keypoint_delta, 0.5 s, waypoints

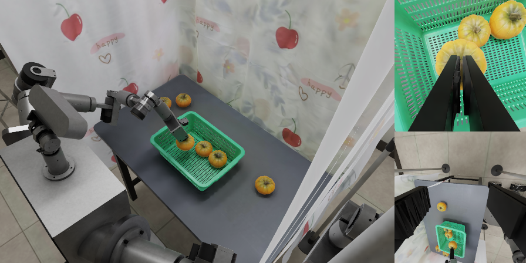R 287 666 218, 20 96 19, -66 28 -69, 72. L -58 932 766, 32 93 18, 48 0 -88, 3. Camera 1065, 0 76 65, 100 0 0

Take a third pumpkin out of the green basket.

R500500500497502497502499503 L464383662499499503503499495
